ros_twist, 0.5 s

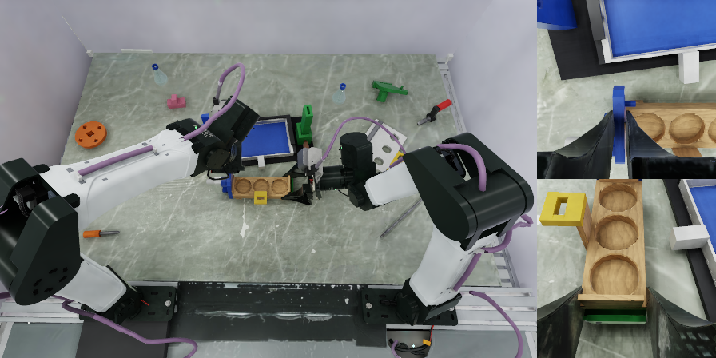R 276 -41 24, 0 97 -25, 100 0 1, 52. L 315 98 76, 51 0 -86, 0 -100 -1, 10. Camera 1 -1 720, 39 1 -92, 1 -100 0

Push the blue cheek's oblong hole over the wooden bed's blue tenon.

right_twist: {linear: {x: 0.000, y: 0.000, z: 0.000}, angular: {x: 0.00, y: 0.00, z: 0.00}}
right_gripper: {position: 0.011}
left_twist: {linear: {x: 0.002, y: 0.000, z: 0.002}, angular: {x: -0.01, y: -0.02, z: 0.01}}
left_gripper: {position: 0.053}
